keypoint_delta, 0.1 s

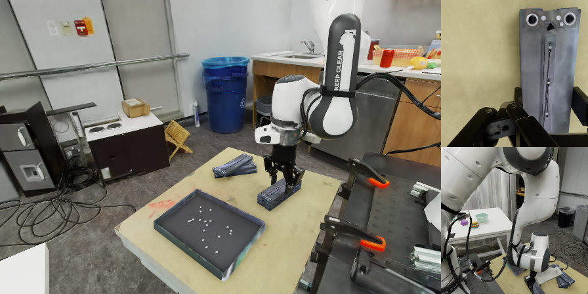R 177 471 600, 0 100 0, 63 0 -77, 53. Camera 398, -2 47 88, 100 4 0

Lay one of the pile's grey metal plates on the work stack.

R500501501478500527521499472
